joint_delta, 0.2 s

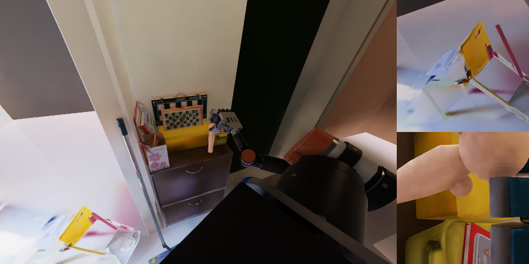R joints 107 -57 59 87 -88 -52 -51, 588 -572 237, 56 9 -82, -53 80 -27, 11, tips -98 -69 134, -98 -109 134, -56 -98 108, -31 -114 103. L joints -80 -76 -122 71 -67 -100 8, 452 441 -158, 86 30 -40, 31 -95 -6, 144, tips -105 36 147, -157 205 127, -127 222 126, -95 235 127. Torso joints 515. Base. Head -42 34. Camera 111 -37 677, 62 -55 -56, -67 -75 0

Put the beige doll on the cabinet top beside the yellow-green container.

R489505502499493500503499t500499500i500500500m500500500r500500500 Lt500500500m500500500r500500500 B500500500 E500499
